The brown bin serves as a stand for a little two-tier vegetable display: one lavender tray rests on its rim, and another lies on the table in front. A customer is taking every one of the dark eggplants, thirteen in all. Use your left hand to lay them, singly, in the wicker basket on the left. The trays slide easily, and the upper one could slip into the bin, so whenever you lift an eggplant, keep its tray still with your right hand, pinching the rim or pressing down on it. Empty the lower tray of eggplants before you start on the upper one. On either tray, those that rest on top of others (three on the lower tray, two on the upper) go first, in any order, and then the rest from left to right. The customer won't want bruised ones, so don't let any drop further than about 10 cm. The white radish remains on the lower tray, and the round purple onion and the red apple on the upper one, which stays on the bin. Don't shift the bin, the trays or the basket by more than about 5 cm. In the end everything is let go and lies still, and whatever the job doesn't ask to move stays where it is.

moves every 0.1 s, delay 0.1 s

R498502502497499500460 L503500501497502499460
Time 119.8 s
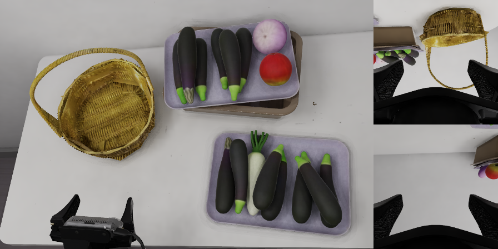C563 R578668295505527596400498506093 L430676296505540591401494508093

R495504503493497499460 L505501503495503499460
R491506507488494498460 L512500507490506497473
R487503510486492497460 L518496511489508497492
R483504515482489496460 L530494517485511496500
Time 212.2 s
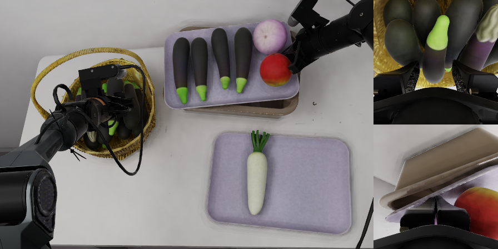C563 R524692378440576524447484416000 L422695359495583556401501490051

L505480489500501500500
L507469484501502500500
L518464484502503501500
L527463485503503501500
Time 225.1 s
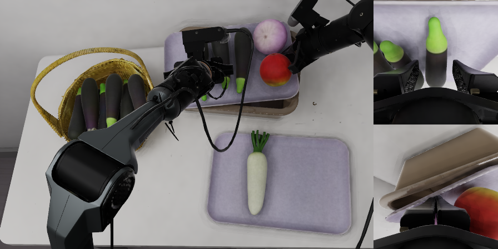C563 R524692378440576524447484416000 L477688372498580560400500497052

L500502499
hold
hold
L500500500500500499462
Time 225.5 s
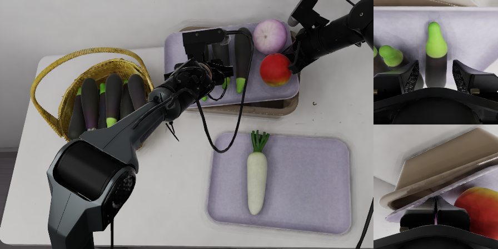C563 R524692378440576524447484416000 L477688372498580560400500497052

L500500500500500499462
L500500500500500500476
L499500500500499500484
L499499500500499500484
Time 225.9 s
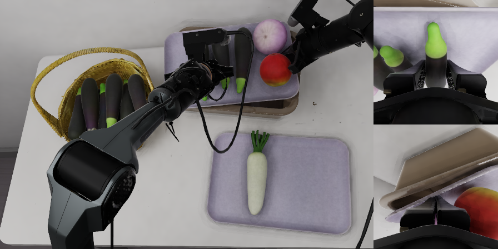C563 R524692378440576524447484416000 L477689372498580560400500497030

L499499500500499500484
L499491500
L499483499
L496471490499500500490
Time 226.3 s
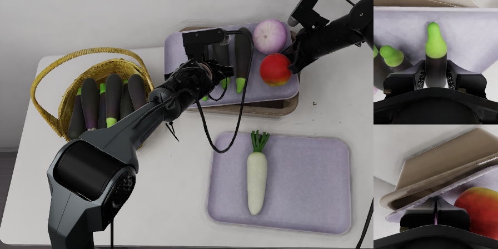C563 R524692378440576524447484416000 L477687371497580559400499497030

L495461482
L488459463498500499490
L481466446496500499490
L473478433494499499490
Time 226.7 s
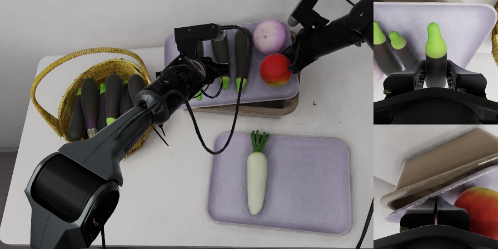C563 R524692378440576524447484416000 L473676362498581558400500497030

L468486428494498498490
L463494435495497498490
L459498443496496498490
L455504462498495499490
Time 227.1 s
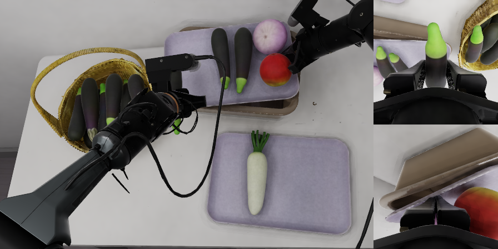C563 R524692378440576524447484416000 L459673338498585553400502493030

L451507479500493499490
L450511505502493499490
L450513524504494499490
L457515540506496500490
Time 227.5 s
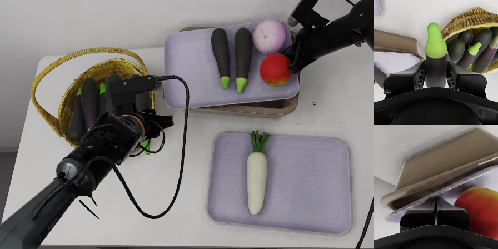C563 R524692378440576524447484416000 L444676338494584553401502486030

L464520548506498500490
L473522547506499500490
L479520546507500501490
L487518535506501501490
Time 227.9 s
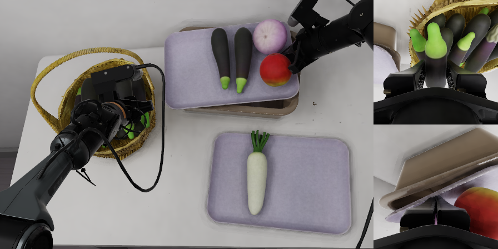C563 R524692378440576524447484416000 L434686352492582556401502484030

L492518526505500500490
L496513517503500500490
L498509511
L499504507
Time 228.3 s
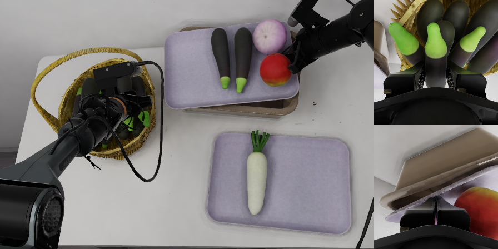C563 R524692378440576524447484416000 L432690357492581559401501484030

L500504505
L500503504
L500503503
L500503503
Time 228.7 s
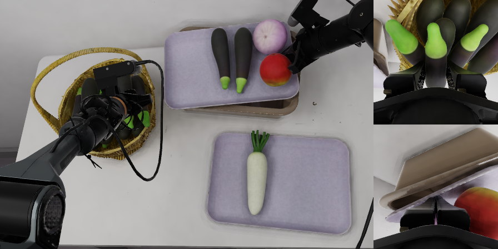C563 R524692378440576524447484416000 L432690358492580559401502484030

L500503503
L500503502
L500502501
L500502500
hold
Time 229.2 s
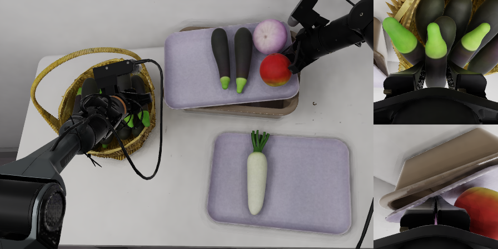C563 R524692378440576524447484416000 L432691358492580560401502483030

hold
hold
L500500499500500500523
L500500499500500500523
L500496498500500500516
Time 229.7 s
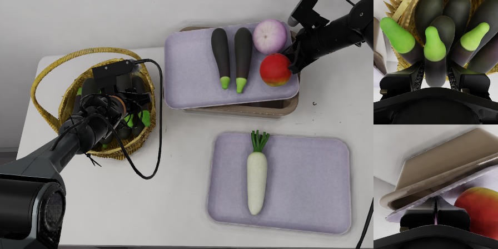C563 R524692378440576524447484416000 L431691358491580560402502482050

L503493497
L506480493
L507468489
L518460489499501499500
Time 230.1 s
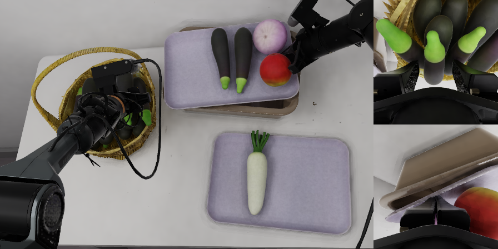C563 R524692378440576524447484416000 L432688357492581558401502484051

L527455492499501498500
L546460499499502497500
L559467504498501496500
L569476514499501496500
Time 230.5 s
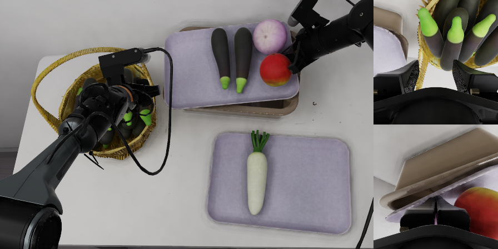C563 R524692378440576524447484416000 L445677356495582557401503487051

L571484521499500496500
L564492527500500497500
L557495531
L547495531502500499500
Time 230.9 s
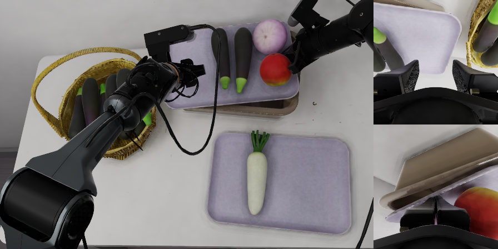C563 R524692378440576524447484416000 L469676365499583556401507488051

L540495529
L531494525502500499500
L526493522
L519492516502499499500
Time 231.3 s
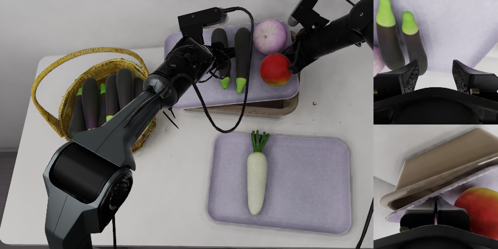C563 R524692378440576524447484416000 L482678375500582557401508489051

L515491511
L509491504
L504490501
L502490498
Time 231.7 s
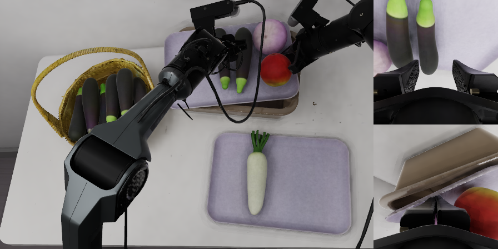C563 R524692378440576524447484416000 L485679378500582557401508490051

L501489498
L501489498
L501489498
L501490499
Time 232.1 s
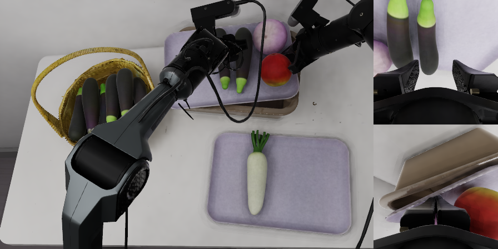C563 R524692378440576524447484416000 L485679377500582557401507489051

L501491499
L500493500
L500495500
L500498500
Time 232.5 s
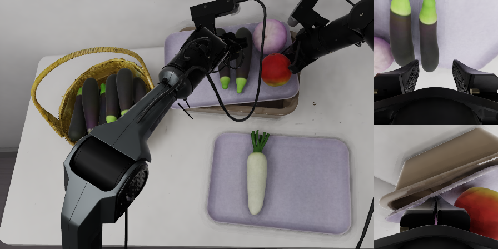C563 R524692378440576524447484416000 L486677377500582558401508489051

hold
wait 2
L506508500500500500492
L511517500500501500492
L512525501500501500495
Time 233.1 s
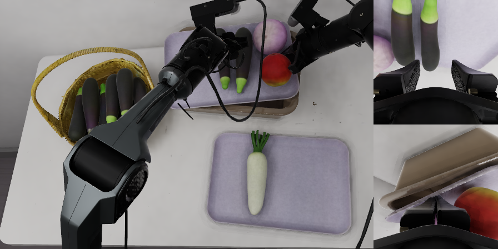C563 R524692378440576524447484416000 L487677377501582558401509488044

L510533502
L505533501
L502530501
L500521501
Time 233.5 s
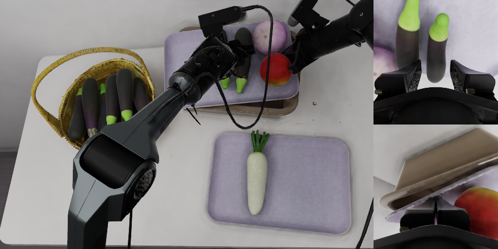C563 R524692378440576524447484416000 L489685377501581558401510488044

L500514501
L500509500
L500508500
L500509500
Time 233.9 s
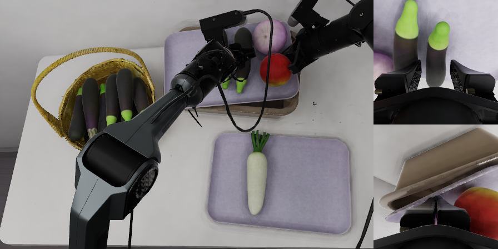C563 R524692378440576524447484416000 L490686377501581558401510488044

L499508500
L499507500
L500505500
L500503500
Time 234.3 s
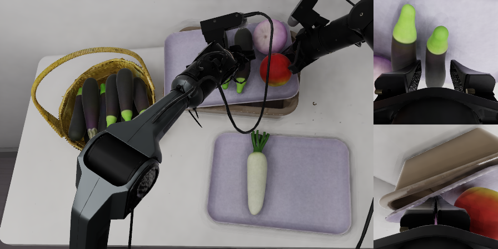C563 R524692378440576524447484416000 L489688377501581558401509489044

hold
hold
hold
hold
L500500500500500500468
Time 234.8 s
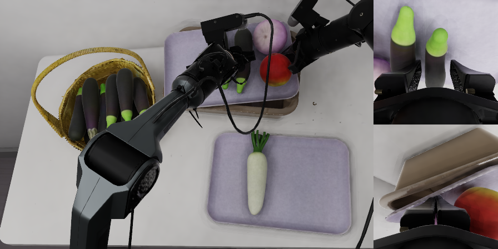C563 R524692378440576524447484416000 L489688377501581558401508489044

L500500500500500500468
L500500500500500500482
L500499500500500500483
L500499500500500500484
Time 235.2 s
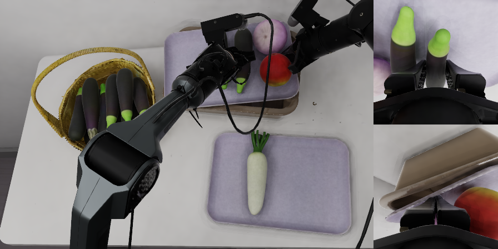C563 R524692378440576524447484416000 L489688377500582558401508489028

L500500500500500500484
L500491499
L500482499
L495470489
L490459480
L479457462499500501490
L470463447497501502490
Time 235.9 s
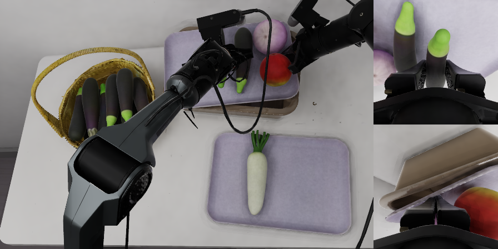C563 R524692378440576524447484416000 L485677370500582558401507490028

L460474436496501503490
L455481432496501503490
L449487433496500503490
L446490437498500503490
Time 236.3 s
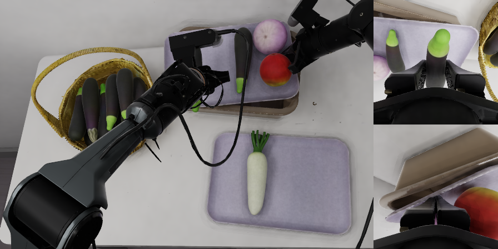C563 R524692378440576524447484416000 L472671350497584554400503491028

L440495450499498503490
L435500460500497503490
L431507482502496504490
L429512498503496504490
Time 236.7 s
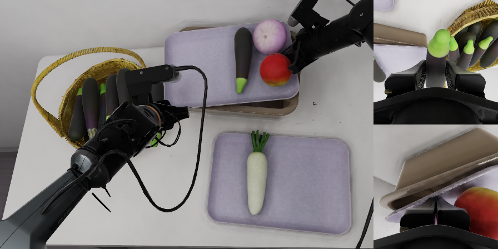C563 R524692378440576524447484416000 L447672335491584553401497487028

L431517518504496504490
L434520531504497504490
L444523537504498504490
L452527537503498503490
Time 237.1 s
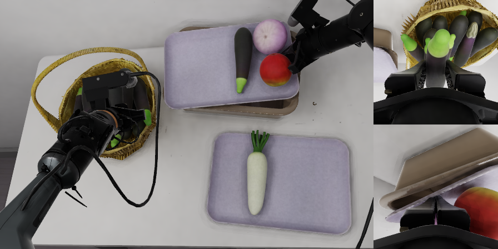C563 R524692378440576524447484416000 L428678343485582555402493484028

L464525534503499502490
L471522533504499502490
L481518525504500502490
L488516518503499501490
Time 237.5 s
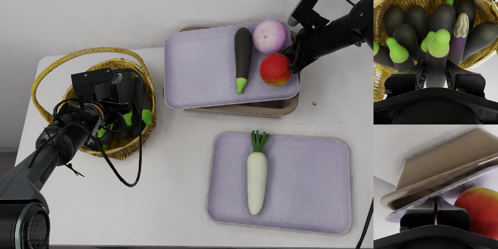C563 R524692378440576524447484416000 L418689352483581556402491483028

L494511511
L497509507
L498507504
L499505502
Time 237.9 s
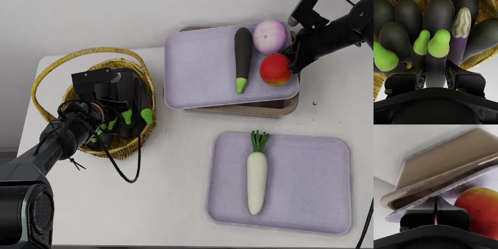C563 R524692378440576524447484416000 L417691355482580557402490482028

L499503501
L499503501
L500503501
L500503501
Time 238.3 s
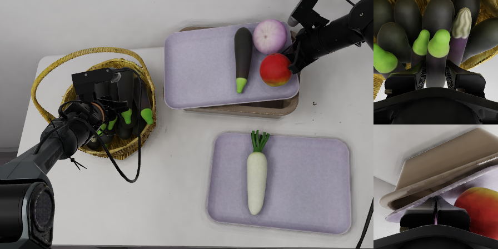C563 R524692378440576524447484416000 L417691355482580557402491482028

L500502501
hold
hold
hold
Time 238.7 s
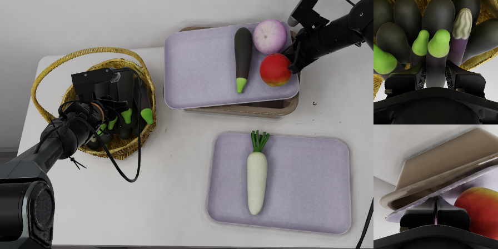C563 R524692378440576524447484416000 L416692355482580557402491481028

hold
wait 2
L500500500500500500524
L500499500500500500524
L500496499500500500517
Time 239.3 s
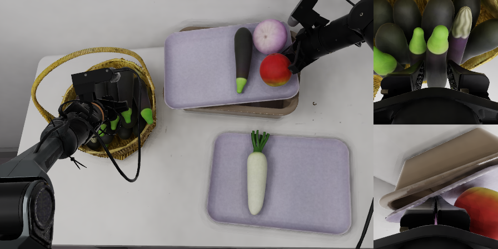C563 R524692378440576524447484416000 L416692355482580557402491482049

L499491498
L502480494501501500500
L504469490
L518460488501503499500
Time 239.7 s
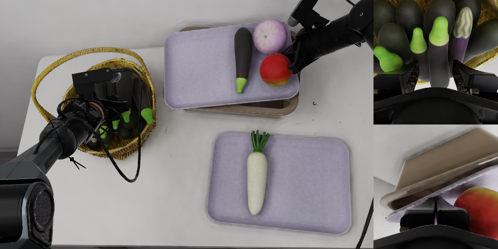C563 R524692378440576524447484416000 L418689354484580557402492483051

L532459489500504498500
L554464496498507496500
L569470502498507494500
L579478509498508494500
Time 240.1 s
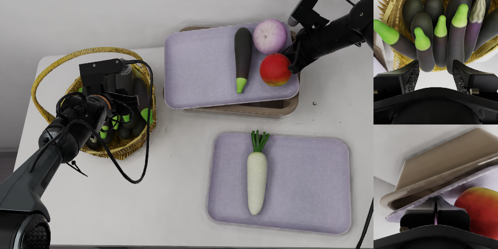C563 R524692378440576524447484416000 L433678353491582557400495492051

L582484513498507493500
L581491518499506493500
L580495522499506494500
L575497525500506494500
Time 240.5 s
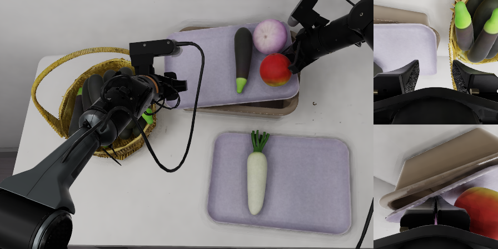C563 R524692378440576524447484416000 L462675359503582557400502503051

L569497527500505495500
L559497526501504495500
L552497524501504496500
L542496520501503497500
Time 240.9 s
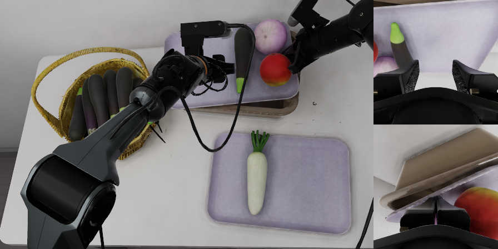C563 R524692378440576524447484416000 L485677368512581557401507510051

L536496516501502497500
L526495512501502498500
L519495509
L509494504
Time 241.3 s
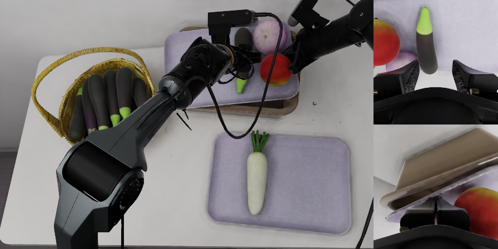C563 R524692378440576524447484416000 L497678373516581557401510513051

L503493501
L499493499
L498493499
L498493499
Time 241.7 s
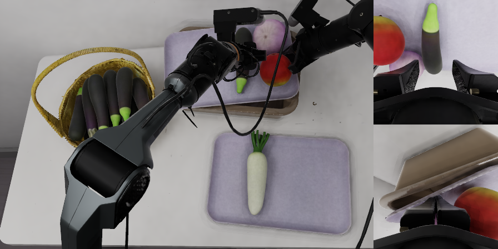C563 R524692378440576524447484416000 L498678373516581557401510513051

L498493499
L499493500
L499494500
L500494500
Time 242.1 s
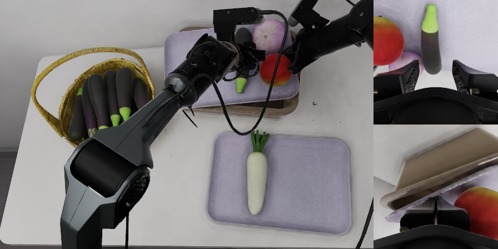C563 R524692378440576524447484416000 L497678373515581556401510513051

L500496500
L500497500
hold
hold
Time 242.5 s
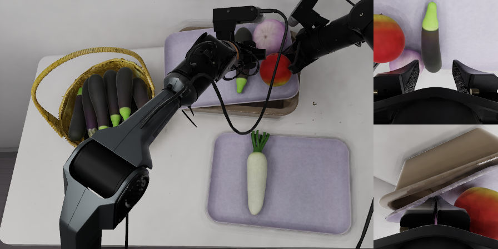C563 R524692378440576524447484416000 L497677373516581557401510513051

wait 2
L506508500500500500495
L511516500500500499495
L512525500
L510533502
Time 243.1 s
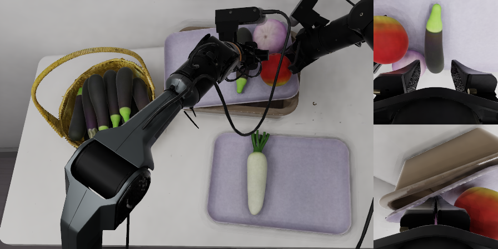C563 R524692378440576524447484416000 L501679373517580557402512513047

L505533502
L502530501
L500521501
L500513500
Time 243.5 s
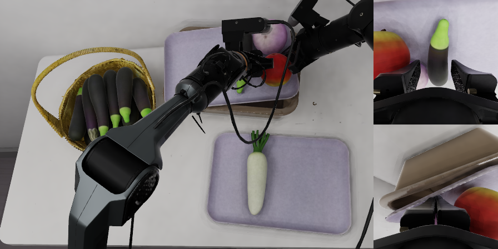C563 R524692378440576524447484416000 L501686373517580557401511513047

L499510500
L499509500
L499509500
L499508500
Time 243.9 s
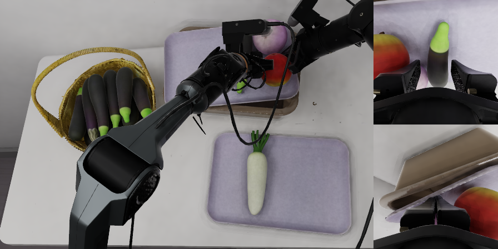C563 R524692378440576524447484416000 L501686373517580557401512513047

L499507500
L499506500
L500503500
hold
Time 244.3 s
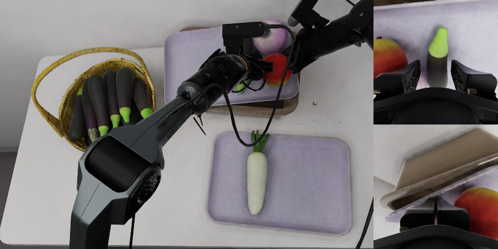C563 R524692378440576524447484416000 L501688373516581557401511513047

hold
hold
L500500500500500500467
L500500500500500500467
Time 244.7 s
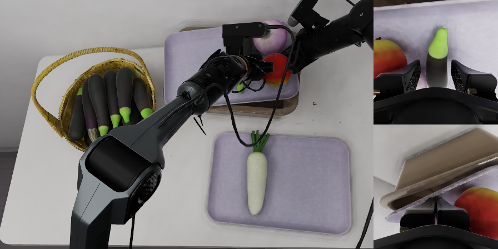C563 R524692378440576524447484416000 L501688373516581557401511513033

L500499500500500500481
L500499500501500500484
L500499500501501500484
L500500500500500500484
